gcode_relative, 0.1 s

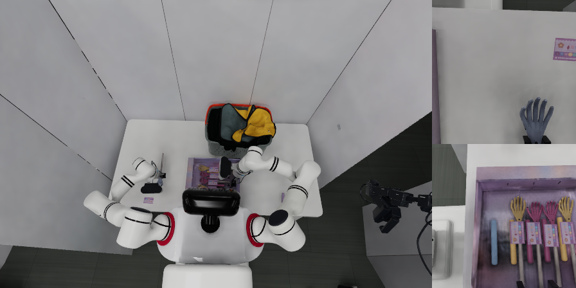R 271 -84 159, 0 24 -97, 100 -2 0, 33. L 314 299 71, 20 0 -98, -3 100 0, 15. Camera -104 -16 1292, 46 1 -89, 2 -100 0

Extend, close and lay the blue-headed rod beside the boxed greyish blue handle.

T1 G91 G1 X0.0 Y0.0 Z0.0 A0.0 B0.0 C0.0 S33.3
T2 G91 G1 X-3.6 Y-20.2 Z10.6 A0.1 B0.9 C-6.5 S0.0
